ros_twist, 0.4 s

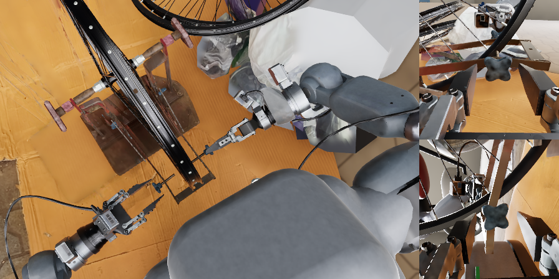R 248 -62 208, -1 99 -14, 15 -13 -98, 45. L 230 98 212, 15 -99 -3, -99 -15 2, 44. Camera 98 27 1428, 14 -8 -99, -50 -87 0

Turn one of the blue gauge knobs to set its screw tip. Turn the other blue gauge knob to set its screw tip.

right_twist: {linear: {x: 0.001, y: -0.002, z: 0.000}, angular: {x: 0.01, y: -1.92, z: 0.24}}
right_gripper: {position: 0.045}
left_twist: {linear: {x: 0.001, y: -0.001, z: -0.001}, angular: {x: -0.29, y: 1.93, z: 0.08}}
left_gripper: {position: 0.045}
